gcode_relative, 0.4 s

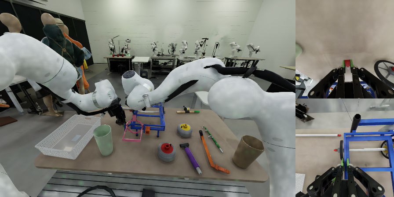R 595 103 108, 44 1 -90, 1 -100 -1, 8. L 488 163 38, 1 -32 -95, 100 2 0, 19. Camera -102 -27 571, 88 4 -47, 6 -100 1

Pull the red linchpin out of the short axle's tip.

T1 G91 G1 X0.0 Y0.0 Z0.0 A0.0 B0.0 C0.0 S0.0
T2 G91 G1 X0.5 Y1.3 Z-18.4 A-0.6 B0.0 C-0.1 S0.4
